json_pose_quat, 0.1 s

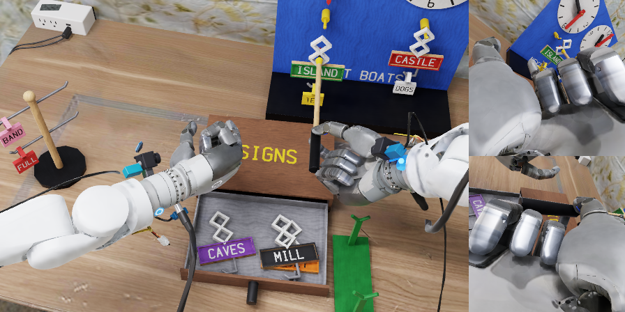R 609 -34 201, 45 89 -1, 15 -6 99, 12, tips -38 -150 230, -39 -171 232, -15 -140 134, 6 -140 130, 26 -146 123. L 623 145 169, 97 25 0, 25 -97 -1, 49, tips -46 142 226, -46 202 227, -16 156 126, 5 157 121, 24 162 112. Camera 36 -18 883, 59 12 -80, 20 -98 0
{"right": {"position": [0.609, -0.034, 0.201], "rotation": [0.107, 0.220, 0.676, 0.695], "gripper": 0.012, "thumb": [-0.038, -0.150, 0.230], "index": [-0.039, -0.171, 0.232], "middle": [-0.015, -0.140, 0.134], "ring": [0.006, -0.140, 0.130], "little": [0.026, -0.146, 0.123]}, "left": {"position": [0.623, 0.145, 0.169], "rotation": [0.093, -0.701, -0.088, -0.702], "gripper": 0.049, "thumb": [-0.046, 0.142, 0.226], "index": [-0.046, 0.202, 0.227], "middle": [-0.016, 0.156, 0.126], "ring": [0.005, 0.157, 0.121], "little": [0.024, 0.162, 0.112]}}

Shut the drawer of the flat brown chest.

{"right": {"position": [0.626, -0.034, 0.196], "rotation": [0.111, 0.227, 0.672, 0.697], "gripper": 0.000, "thumb": [-0.039, -0.149, 0.230]}, "left": {"position": [0.622, 0.145, 0.169], "rotation": [0.091, -0.702, -0.089, -0.701], "gripper": 0.052}}
